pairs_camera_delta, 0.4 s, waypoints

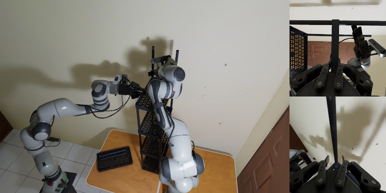R 60 -171 1247, -31 -19 93, 93 -24 27, 50. L -4 -31 1213, 98 12 -15, -1 -75 -66, 28. Camera 1545, -1 -75 -66

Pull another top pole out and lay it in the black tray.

R: position x=-5 y=-5 z=+20 rotation rx=+0.1 ry=+0.3 rz=-0.1 grip=+1 | L: rotation rx=+0.0 ry=+0.0 rz=+0.0 grip=-28
